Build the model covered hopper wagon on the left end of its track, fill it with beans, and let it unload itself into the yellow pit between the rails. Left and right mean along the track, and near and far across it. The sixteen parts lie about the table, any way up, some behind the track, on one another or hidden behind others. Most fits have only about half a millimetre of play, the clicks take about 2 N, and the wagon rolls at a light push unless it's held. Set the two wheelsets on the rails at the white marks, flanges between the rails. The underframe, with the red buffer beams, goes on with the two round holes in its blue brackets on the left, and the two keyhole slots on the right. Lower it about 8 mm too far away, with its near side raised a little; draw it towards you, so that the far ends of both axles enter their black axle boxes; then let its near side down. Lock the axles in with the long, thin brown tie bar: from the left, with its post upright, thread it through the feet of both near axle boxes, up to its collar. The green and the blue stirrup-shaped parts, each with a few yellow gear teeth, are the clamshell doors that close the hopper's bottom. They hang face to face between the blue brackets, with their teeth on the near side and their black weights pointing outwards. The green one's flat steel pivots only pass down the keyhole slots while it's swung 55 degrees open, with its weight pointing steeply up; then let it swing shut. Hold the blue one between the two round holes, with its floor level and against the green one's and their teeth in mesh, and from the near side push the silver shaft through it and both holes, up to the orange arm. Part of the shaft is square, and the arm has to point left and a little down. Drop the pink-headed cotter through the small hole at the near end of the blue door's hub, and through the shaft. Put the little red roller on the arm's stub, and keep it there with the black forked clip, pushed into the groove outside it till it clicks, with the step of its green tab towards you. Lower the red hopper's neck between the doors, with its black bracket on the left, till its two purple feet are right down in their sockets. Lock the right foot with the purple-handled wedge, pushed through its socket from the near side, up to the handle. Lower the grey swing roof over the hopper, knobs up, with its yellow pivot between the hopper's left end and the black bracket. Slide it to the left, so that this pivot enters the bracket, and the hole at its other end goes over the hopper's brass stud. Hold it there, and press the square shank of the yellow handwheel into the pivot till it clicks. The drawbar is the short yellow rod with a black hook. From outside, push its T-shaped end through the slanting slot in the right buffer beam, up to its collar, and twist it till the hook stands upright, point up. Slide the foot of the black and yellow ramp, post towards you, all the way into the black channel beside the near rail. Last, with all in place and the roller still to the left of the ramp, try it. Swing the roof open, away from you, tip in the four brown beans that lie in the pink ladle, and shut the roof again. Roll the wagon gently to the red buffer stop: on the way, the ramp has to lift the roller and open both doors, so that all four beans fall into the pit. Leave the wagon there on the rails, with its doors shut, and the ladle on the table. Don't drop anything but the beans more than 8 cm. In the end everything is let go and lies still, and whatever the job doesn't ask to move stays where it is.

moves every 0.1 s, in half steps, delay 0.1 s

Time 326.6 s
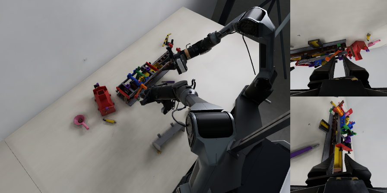C559 R519680408413547484451425545031 L497671359439569539432480429023

R517478495 L499500492
R517480495 L499500494
R517480495
R515482497
R511484496
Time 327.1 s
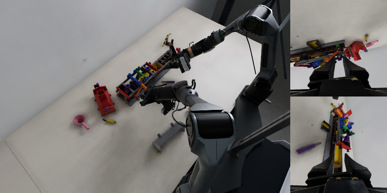C559 R522678408413547484451425545031 L496671358438569537433479429023

R507486495
R502488494
R501488493
R501488493
R501488493
